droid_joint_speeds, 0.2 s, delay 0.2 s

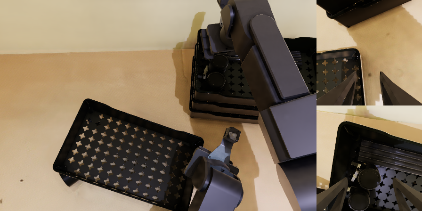R joints -63 -2 21 -33 -17 -5 82, 670 -117 177, 22 3 -97, 14 -99 0, 74. L joints 18 11 -42 81 -13 16 -76, 434 -74 64, 54 -3 -84, -39 -89 -22, 38. Camera 279 36 692, 43 1 -90, 0 -100 -1

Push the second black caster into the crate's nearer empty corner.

[0.02, -0.01, -0.01, 0.01, -0.02, 0.00, -0.05, 0.25, 0.12, -0.11, -0.24, -0.11, 0.24, 0.26, 0.06, 0.61]
